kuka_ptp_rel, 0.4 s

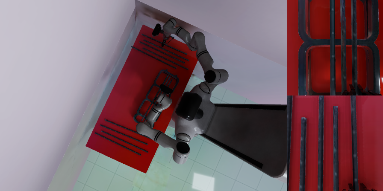R joints 42 78 -107 -27 -112 -78 160, 356 -466 11, 0 1 -100, 1 -100 -1, 20. L joints -73 -112 133 96 115 98 -183, 186 5 66, -4 0 -100, -99 10 4, 11. Camera 302 68 1326, 2 -4 -100, -91 -42 0

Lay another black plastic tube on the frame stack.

R: PTP_REL {A1 -0.36, A2 -0.07, A3 0.00, A4 -0.78, A5 -0.07, A6 0.03, A7 0.74}
R: GRIP(0.0)
L: PTP_REL {A1 -0.37, A2 -0.16, A3 -0.09, A4 -0.73, A5 -0.29, A6 0.10, A7 0.45}
L: GRIP(26.0)
